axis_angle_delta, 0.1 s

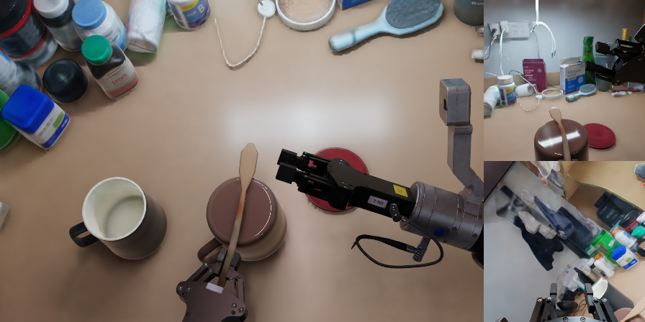R 374 -61 214, 53 80 27, 62 -15 -77, 37. L 325 50 92, 79 -59 -17, -59 -80 0, 10. Camera 139 -44 884, 36 5 -93, -28 -95 -16

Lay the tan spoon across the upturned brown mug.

right position: 0.0 0.0 0.0; rotation: 0.44 0.89 0.14 0.1; gripper: 3.7
left rotation: -0.01 -1.00 -0.04 0.4; gripper: 3.7
